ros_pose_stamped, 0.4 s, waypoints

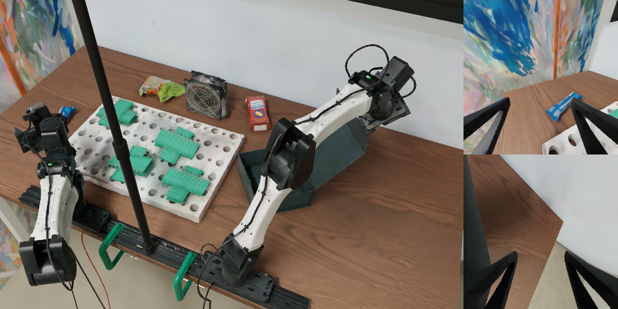R 469 -491 284, 58 -25 -77, 43 -71 56, 70. L 121 445 207, 36 93 -6, 93 -36 -6, 91. Camera -445 -429 1050, 61 26 -75, 40 -92 1
right_pose: {position: {x: 0.4689, y: -0.4907, z: 0.2840}, orientation: {x: 0.890, y: 0.305, z: 0.250, w: 0.227}}
right_gripper: {position: 0.0703}
left_pose: {position: {x: 0.1212, y: 0.4447, z: 0.2072}, orientation: {x: -0.614, y: -0.394, z: -0.552, w: 0.405}}
left_gripper: {position: 0.0905}

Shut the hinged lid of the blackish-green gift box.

right_pose: {position: {x: 0.4435, y: -0.4502, z: 0.2835}, orientation: {x: 0.912, y: 0.312, z: 0.204, w: 0.172}}
right_gripper: {position: 0.0696}
left_pose: {position: {x: 0.1212, y: 0.4447, z: 0.2072}, orientation: {x: -0.613, y: -0.394, z: -0.552, w: 0.405}}
left_gripper: {position: 0.0908}
